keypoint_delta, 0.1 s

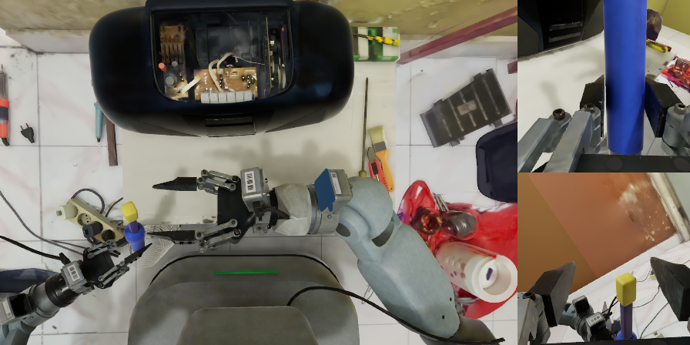R -116 365 -55, -99 -13 2, -4 49 87, 65. L -217 590 -155, 85 14 51, 53 -25 -81, 28. Camera 874, 5 100 -2, 100 -5 0

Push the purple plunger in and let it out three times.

R515452491501501492499505500 L518480518482536517512517472
